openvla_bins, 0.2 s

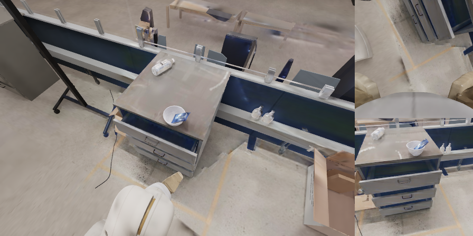R -64 273 581, 2 28 96, 78 -61 16, 175. Camera 814, 0 -56 -83

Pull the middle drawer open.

126 129 139 130 130 125 240
